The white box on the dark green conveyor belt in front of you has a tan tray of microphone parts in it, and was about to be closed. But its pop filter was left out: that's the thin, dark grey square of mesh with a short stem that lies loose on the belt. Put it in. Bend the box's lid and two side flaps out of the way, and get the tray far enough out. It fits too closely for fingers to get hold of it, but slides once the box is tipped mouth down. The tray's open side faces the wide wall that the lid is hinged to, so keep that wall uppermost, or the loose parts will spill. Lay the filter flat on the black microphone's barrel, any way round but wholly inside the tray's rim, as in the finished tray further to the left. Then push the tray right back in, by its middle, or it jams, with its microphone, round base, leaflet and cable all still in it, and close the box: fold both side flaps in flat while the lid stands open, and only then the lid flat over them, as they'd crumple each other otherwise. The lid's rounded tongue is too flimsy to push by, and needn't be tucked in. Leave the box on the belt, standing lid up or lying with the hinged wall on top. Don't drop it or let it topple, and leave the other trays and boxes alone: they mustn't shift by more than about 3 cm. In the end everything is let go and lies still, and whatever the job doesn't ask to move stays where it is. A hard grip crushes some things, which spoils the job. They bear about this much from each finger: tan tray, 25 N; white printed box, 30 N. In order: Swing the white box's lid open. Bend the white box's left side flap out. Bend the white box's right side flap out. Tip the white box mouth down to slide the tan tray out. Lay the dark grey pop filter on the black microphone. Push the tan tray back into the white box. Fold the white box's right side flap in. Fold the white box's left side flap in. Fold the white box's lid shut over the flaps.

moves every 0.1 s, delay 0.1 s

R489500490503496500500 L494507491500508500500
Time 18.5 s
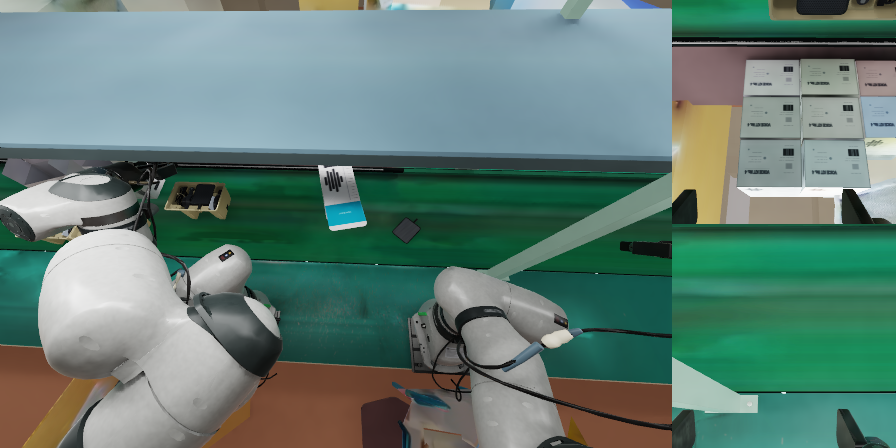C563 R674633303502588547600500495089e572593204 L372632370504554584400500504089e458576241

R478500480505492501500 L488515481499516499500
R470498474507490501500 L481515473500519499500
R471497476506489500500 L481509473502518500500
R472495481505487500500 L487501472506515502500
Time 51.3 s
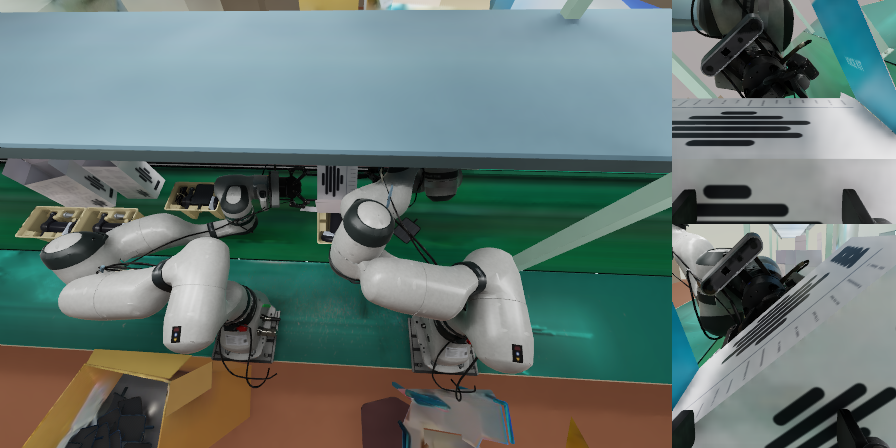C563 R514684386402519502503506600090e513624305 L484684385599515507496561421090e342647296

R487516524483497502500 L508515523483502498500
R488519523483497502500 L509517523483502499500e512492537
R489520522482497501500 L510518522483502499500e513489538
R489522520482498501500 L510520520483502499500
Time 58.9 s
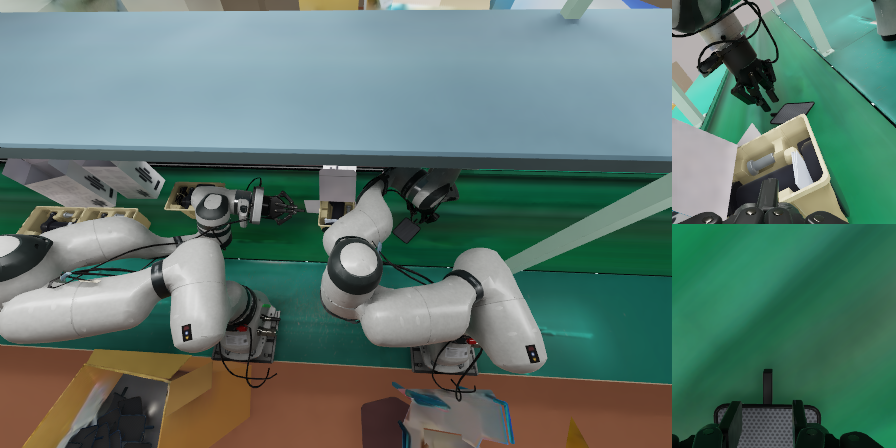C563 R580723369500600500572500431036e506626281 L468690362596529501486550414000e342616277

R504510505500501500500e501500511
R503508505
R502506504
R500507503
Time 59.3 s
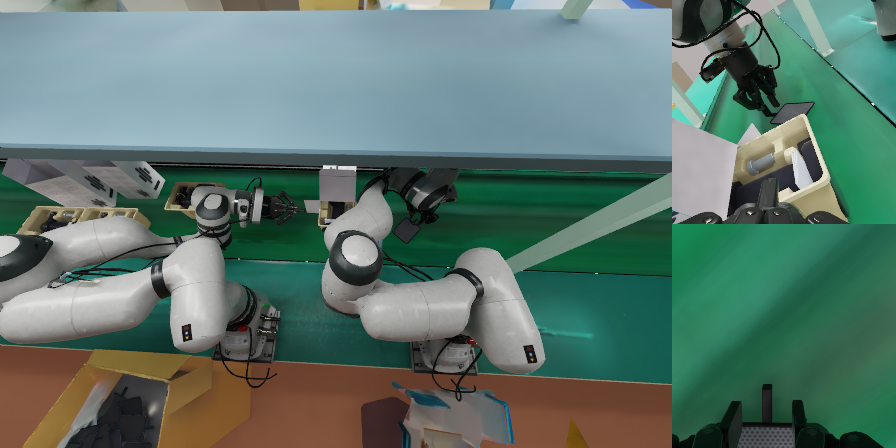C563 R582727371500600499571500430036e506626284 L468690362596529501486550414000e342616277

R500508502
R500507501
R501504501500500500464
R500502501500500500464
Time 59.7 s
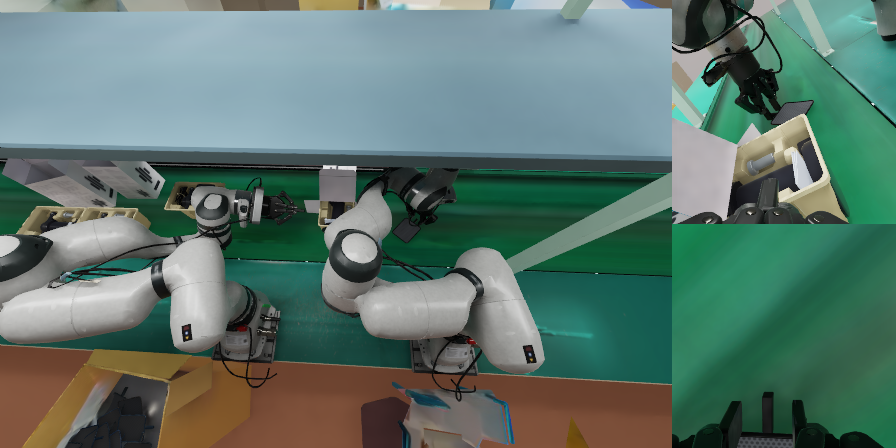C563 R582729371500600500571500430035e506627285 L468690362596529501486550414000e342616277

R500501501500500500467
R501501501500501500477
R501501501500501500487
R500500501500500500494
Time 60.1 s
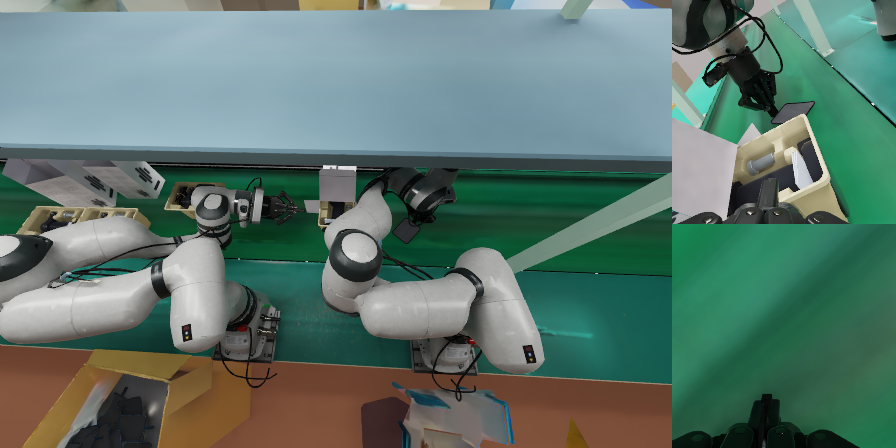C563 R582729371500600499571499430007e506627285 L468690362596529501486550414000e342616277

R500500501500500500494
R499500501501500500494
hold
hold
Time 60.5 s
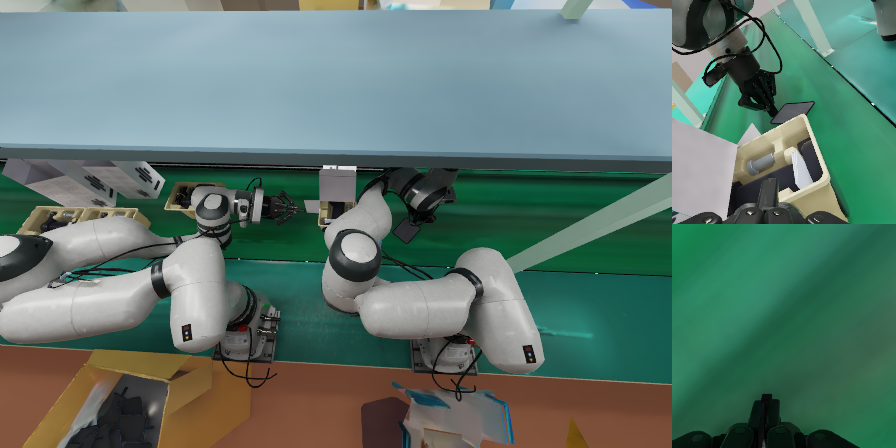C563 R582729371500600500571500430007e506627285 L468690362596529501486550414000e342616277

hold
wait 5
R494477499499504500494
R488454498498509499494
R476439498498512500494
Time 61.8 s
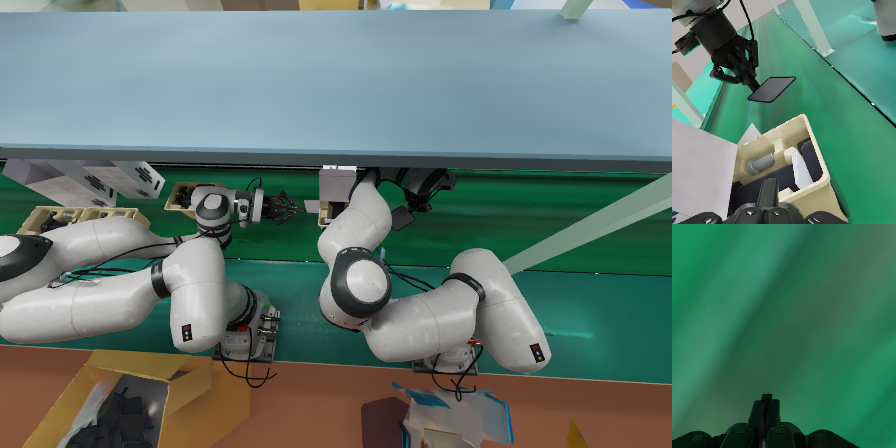C563 R569703369501600496548496413007e506619271 L468690362596529501486550414000e342616277

R468485494497516499494
R467488494497516499494
R468488494497516499494
R467490496497514499494
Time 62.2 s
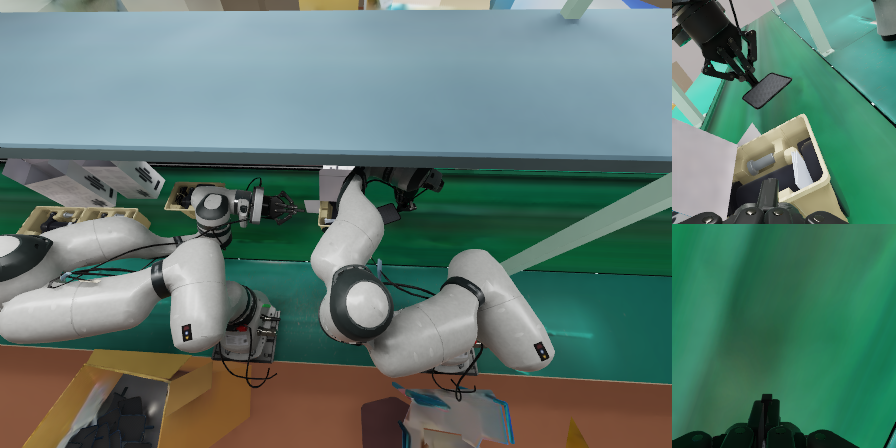C563 R555698367501600491526491404007e506620264 L468690362596529501486550414000e342616277

R466492497498513499494
R465494498498511499494
R465495499499509500494
R466497501499507500494
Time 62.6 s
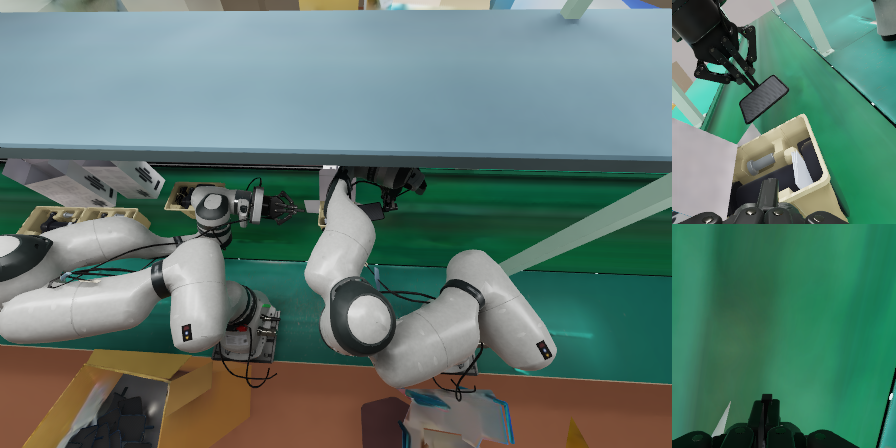C563 R542696366501599489511489401007e507620260 L468690362596529501486550414000e342616277

R466499502499505500494
R465501502499505500494
R464502503499505500494
R479501502
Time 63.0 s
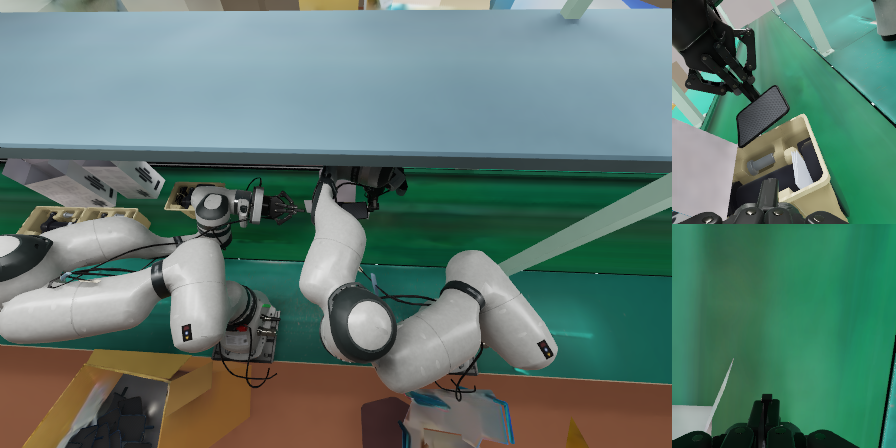C563 R528696366500599487503487401007e507621258 L468690362596529501486550414000e342616277

R482500502500502500494
R482500502500503500494
R476500502
R486500501
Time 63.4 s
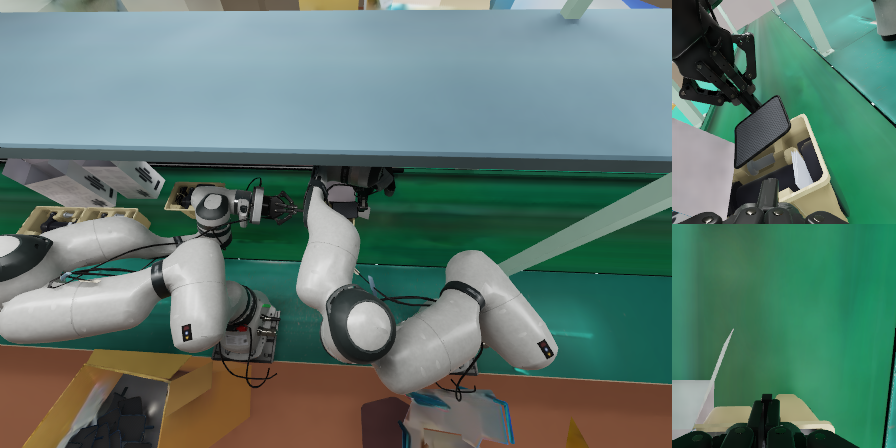C563 R518697367500599487500487401007e507621257 L468690362596529501486550414000e342616277

R491500501500502501494e501495502
R491500502e501494503
R487499502499502500494
R490499501
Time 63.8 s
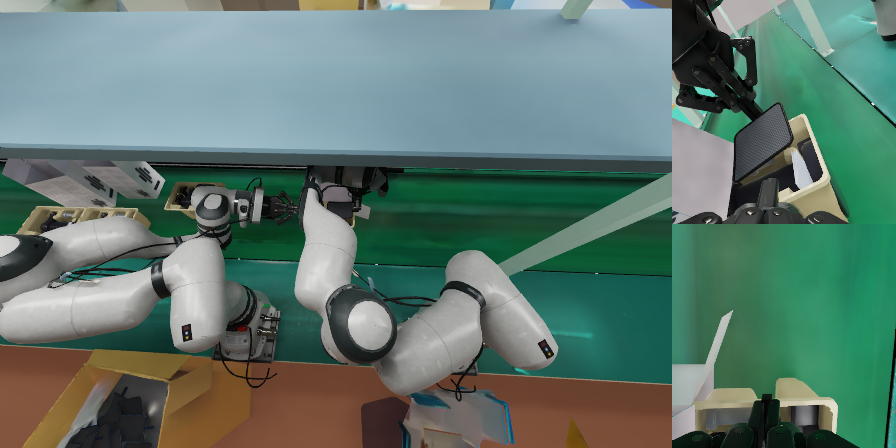C563 R515697367500599487497487401007e507620257 L468690362596529501486550414000e342616277

R492499501
R493499502
R492499501500501501494
R492500501
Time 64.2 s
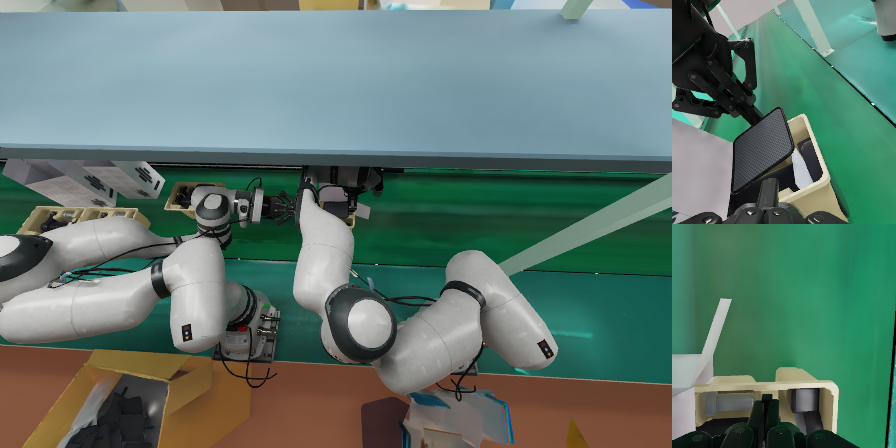C563 R512698367500599486496486401007e507620257 L468690362596529501486550414000e342616277

R495499501
R497499501
R499499501
hold
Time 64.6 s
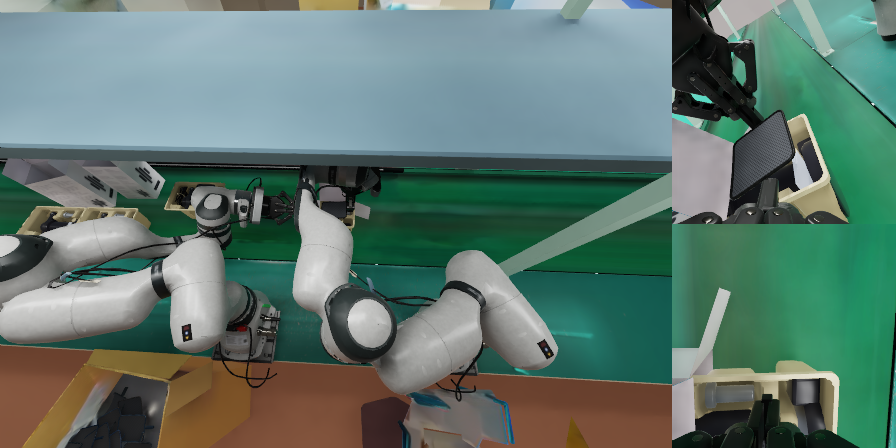C563 R510698367499599486496486401007e507621257 L468690362596529501486550414000e342616277

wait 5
R499506500
R498514500
R499519501
R501517502
R501509504
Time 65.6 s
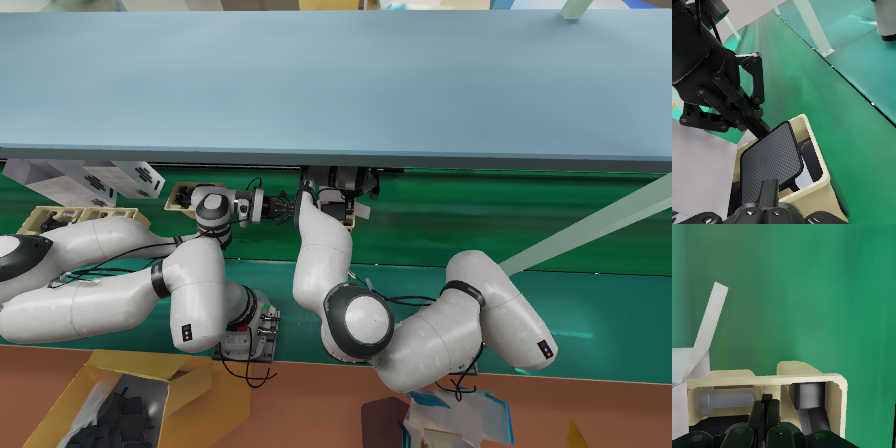C563 R510703367499599486496486401007e507622258 L468690362596529501486550414000e342616277

R501503505
R501501509
R501501512501501499494
R501502512502501499494
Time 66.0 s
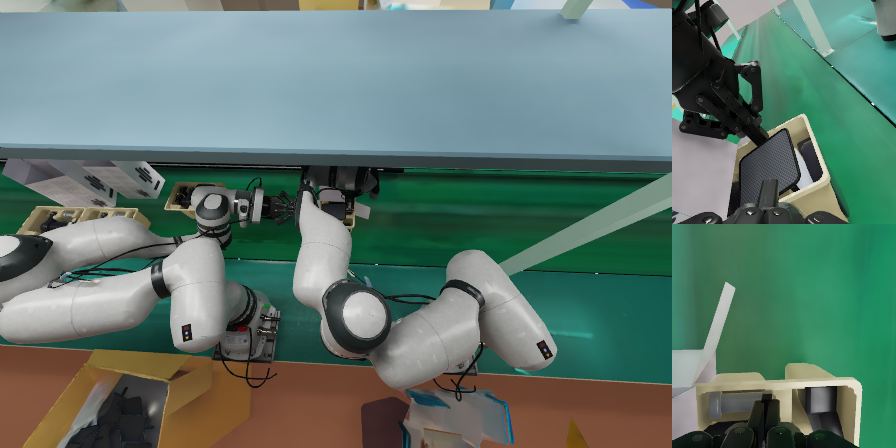C563 R510704370499599486495486401007e506623260 L468690362596529501486550414000e342616277

R501503511504500499494e500499502
R500505505507500499494e501501488
R500506500509500500494
R500506496508500500494
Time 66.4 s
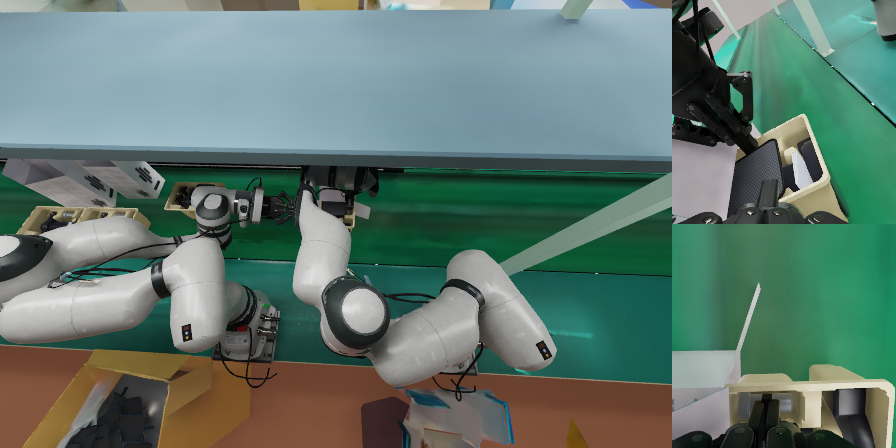C563 R510705373500600494495494400007e506623259 L468690362596529501486550414000e342616277

R501506498506500499494
R501504501503500499514
R501501502501500500511e501497500
R501500501500500500510e501495500
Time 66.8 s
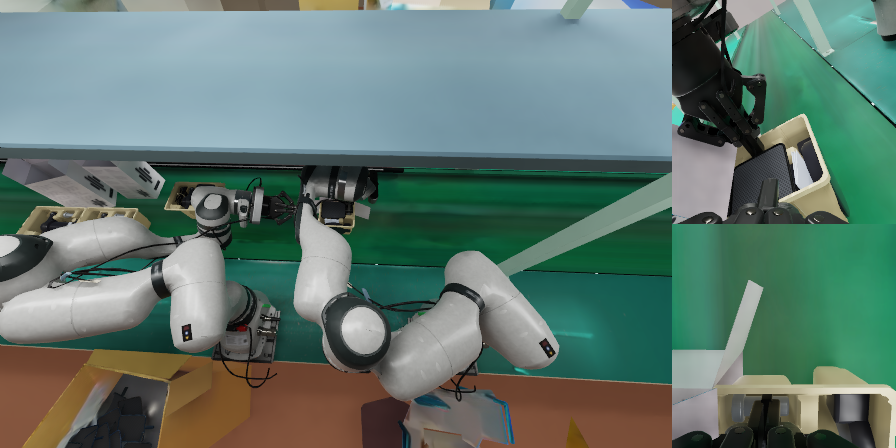C563 R510707373500600500495500400016e507625254 L468690362596529501486550414000e342616277

hold
R502501500
hold
hold
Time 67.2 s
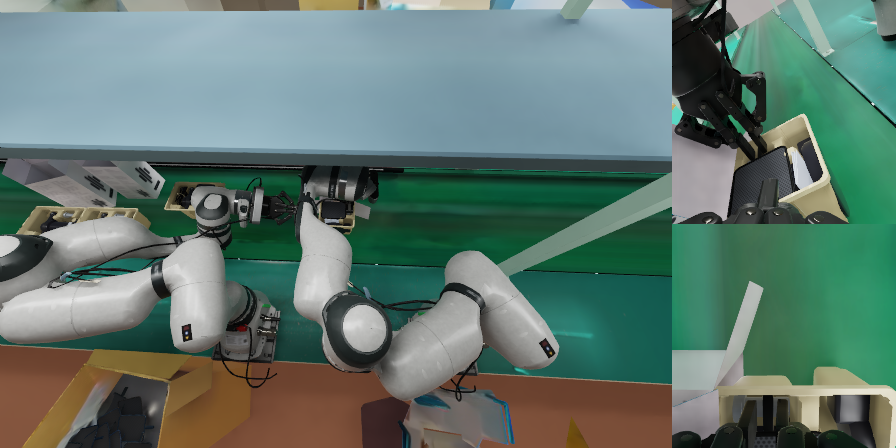C563 R510707373500600499495499400017e507624254 L468690362596529501486550414000e342616277

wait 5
R500487498
R500475496
R499466493
R499468492
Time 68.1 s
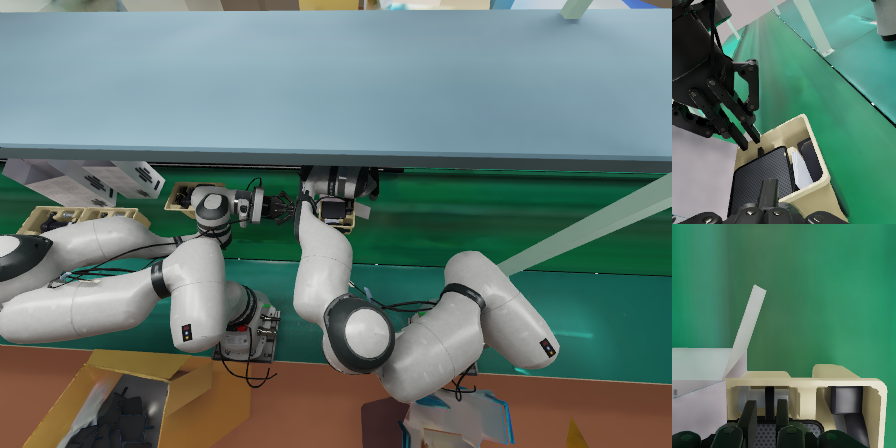C563 R510698372501600500495500400017e508622252 L468690362596529501486550414000e342616277

R500483496
R500495498
R501502500
hold
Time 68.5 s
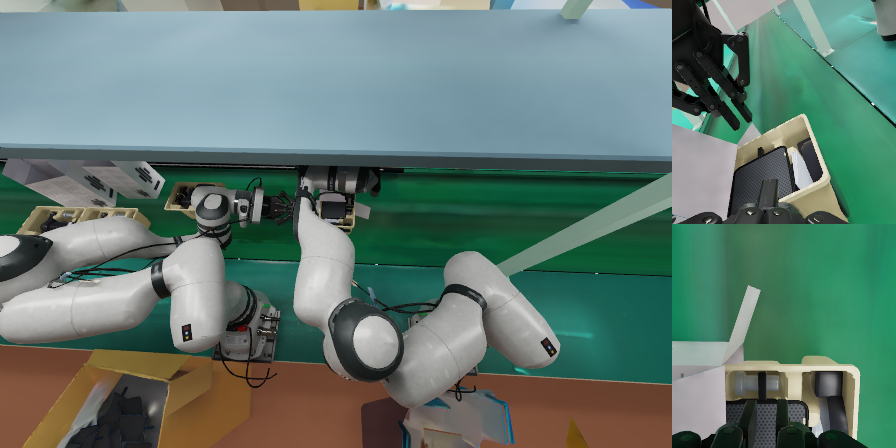C563 R510694371501600500495500400017e509620251 L468690362596529501486550414000e342616277

hold
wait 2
R497499494504500500483 L499503515499499499500
R495499489508500500483 L499505529498498499500
R493499483511500500486 L501507538497497499500
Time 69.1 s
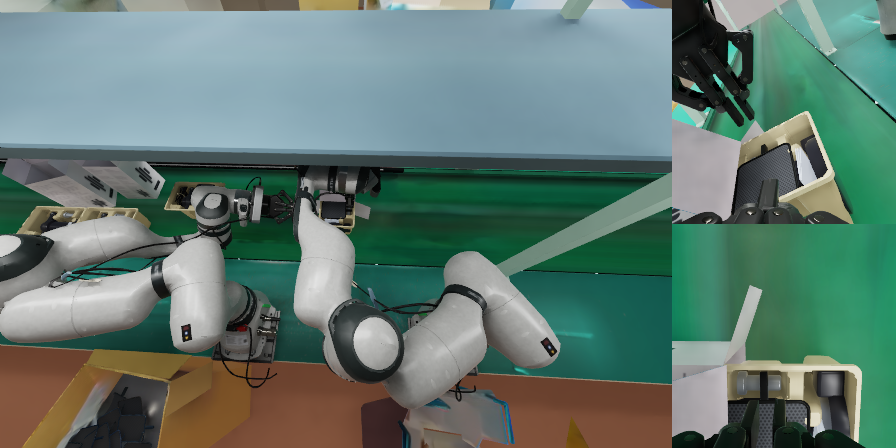C563 R509693370500600504495504400004e510621246 L467691367596528503488549414000e342618280

R494500482511500499500 L503506536497498499500
R495499487510500500500 L500506535498497499500
R495499489510500500500e517500468 L498505535498497499500
R495500488510500500500e520496468 L499505534498497499500
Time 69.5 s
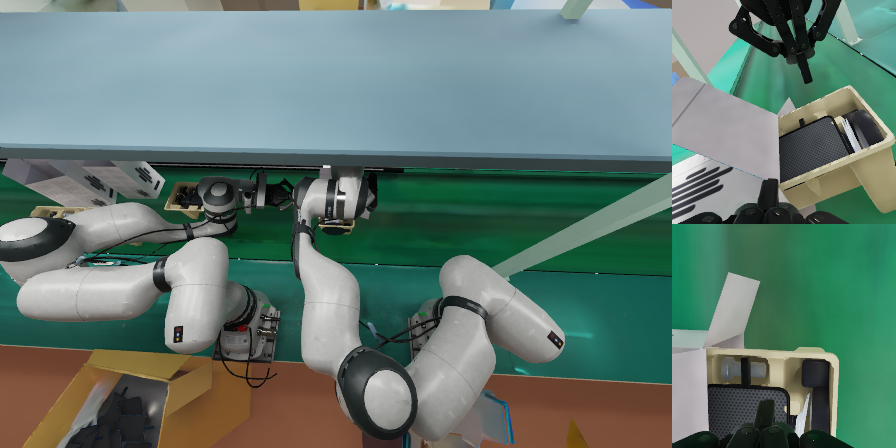C563 R507693364501598519496519402000e516626231 L467694382596527505492546412000e342624292

R494500484509500500500 L501505535498497499500e503516524
R495500485509501499500 L500506536498497499500e504517524
R495501488510501499500 L501507535498498498500
R495503489510500499500e523501473 L501507534498499499500
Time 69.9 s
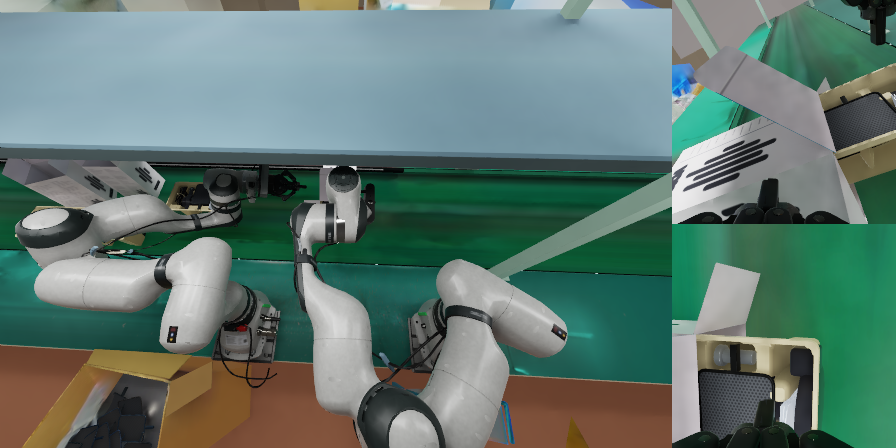C563 R504693358502595532496532405000e524627218 L467696396596526509496543410000e343630302

R495503487510500500500e526492474 L503506535498499499500
R495503487509500501500 L503506535
R496505488510500500500 L504507535499500499500
R496508491510500499500 L504508534498500499500
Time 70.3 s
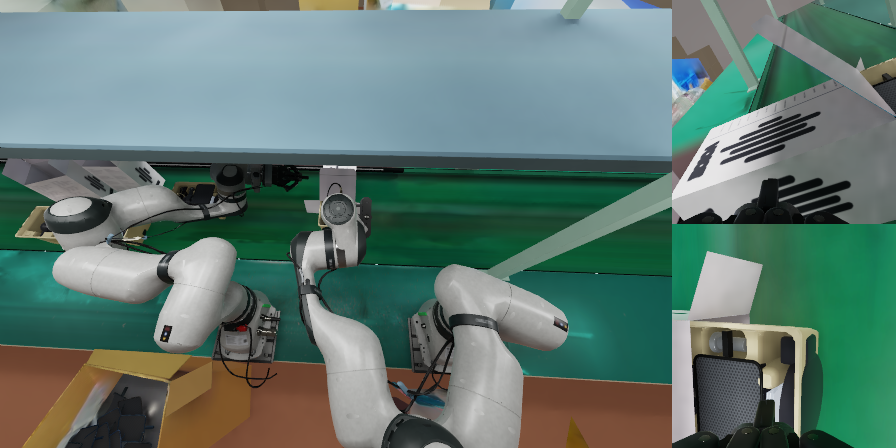C563 R501694353502589545496545411000e534628209 L469700410596525509498542409000e347635313

R495509491510500499500e521502484 L504507535
R494510490510501500500e519492487 L505507535499499499500
R495511491509500500500 L505507535
R496513492509500499500 L505507534499500498500e519504527
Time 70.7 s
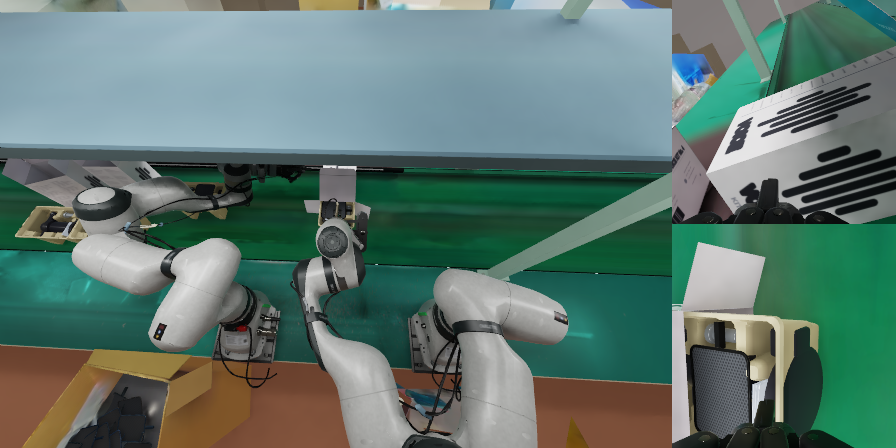C563 R499697350502583555496555417000e541632203 L470703423596525509499540408000e352638322

R497514494510501499500 L504507535e521502528
R495515495510500500500e510503494 L505506536499500499500
R495515495508500500500e505494497 L506507535
R497515500505500500500 L515508527499501498500
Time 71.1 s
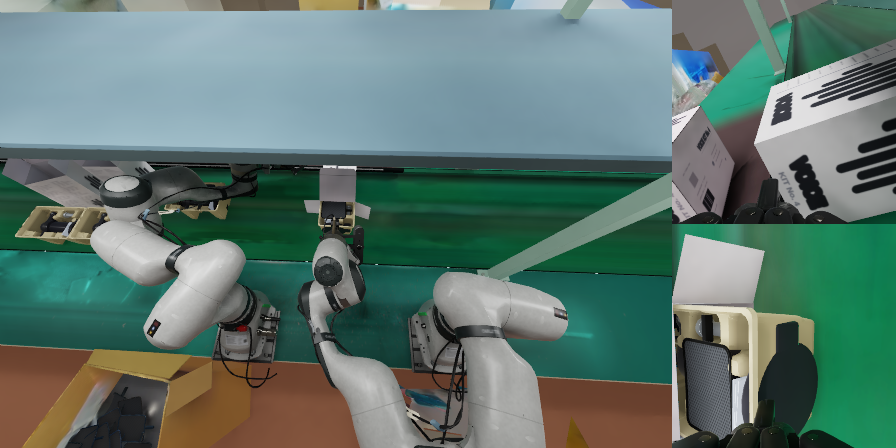C563 R497704346503574567497567426000e546638200 L473707438597524509499538408000e362642334

R498514505504500500500 L522508522499503498500
R499515509503500500500e486500508 L531506512499504499500e529499525
R499515509e483492511 L532504505500505499500e527494523
R499508515 L530502494500504499500
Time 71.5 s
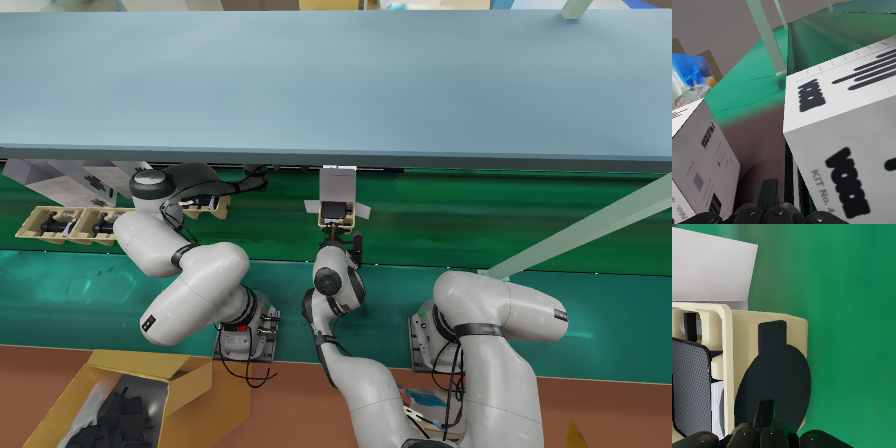C563 R496710349504572570497570428000e543637202 L485711443598522503495537407000e371646342

R500502521 L526504489500503499500
R501499522 L513503492
R500498522e479493517 L505499495
R501497525e477491519 L500497497e504486504
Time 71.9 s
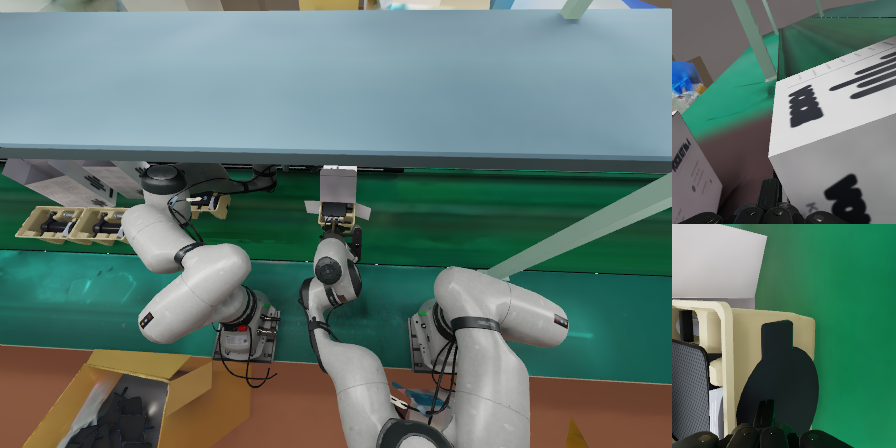C563 R496710356503572569497569428000e535634207 L491712441598521501493537407000e375644346

R502499526 L500498497e505483504
R501499525 L501497498
R501499523 L502497498
R501499524
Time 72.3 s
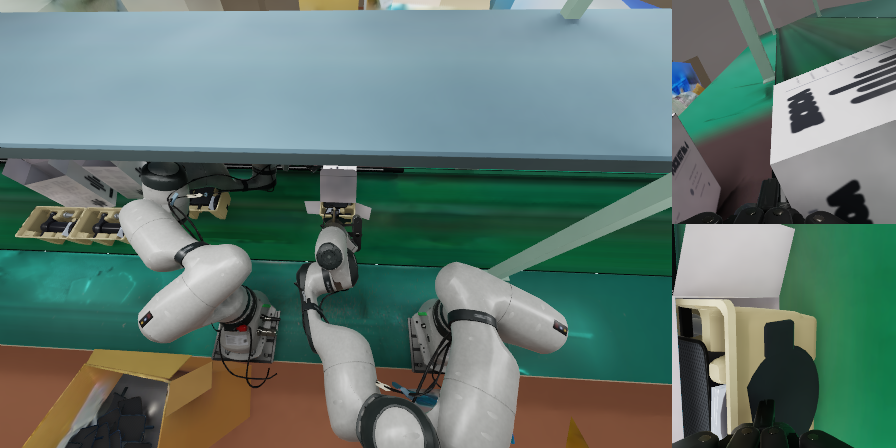C563 R497710365503572569497569428000e527632215 L492712440598521501492537408000e376641347

R501499526e481497522
R501499526e480494524 Le506487504
R501500523 Le507485505
R500500515
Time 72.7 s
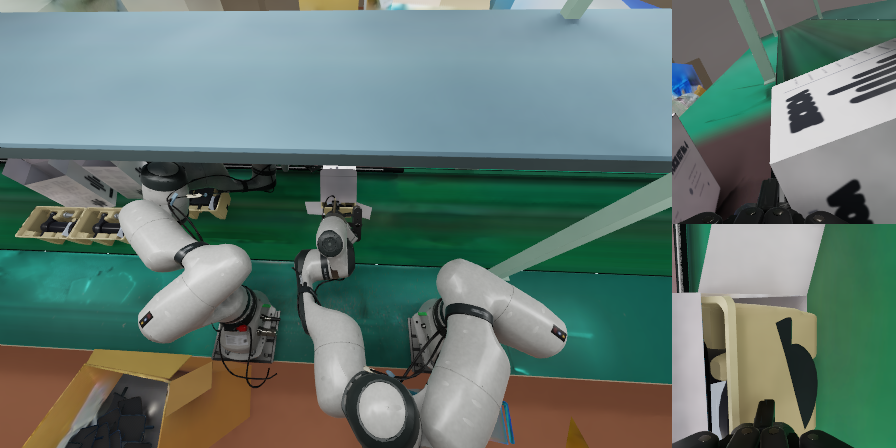C563 R497710374503572569497569428000e521632221 L491712440598521501493537407000e376641346

R500500512
R501500511
R501500514e491497514
R501500511e492493513
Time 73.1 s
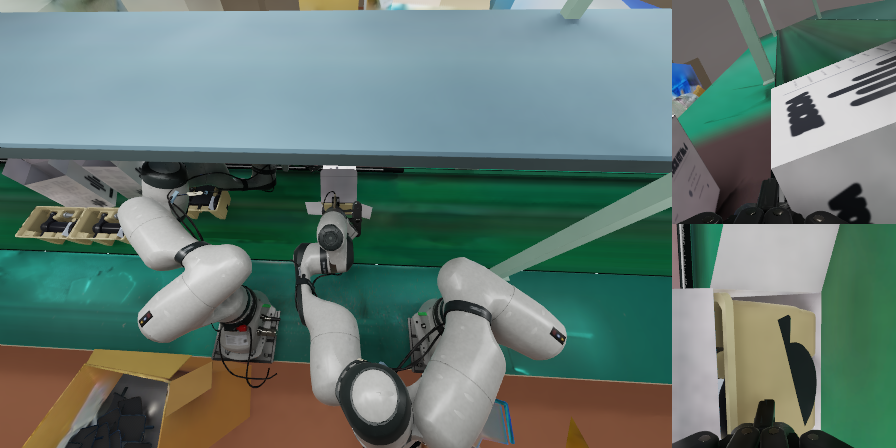C563 R497710377503572569497569428000e518632225 L491712440598521501493537408000e377639347

R501500509
R501500507 Le505492503
R501500509 Le505493503
R501500511
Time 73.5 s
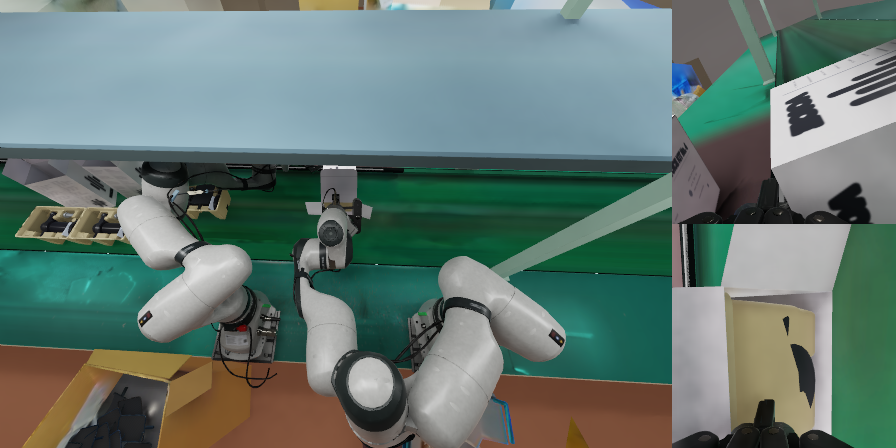C563 R497710380503573569497569428000e516630228 L491712440598521501493537408000e378638348

R501500512
R502499510 L501501498
R501499509e496499507 L501501497
R501499508e496499507 L501501497
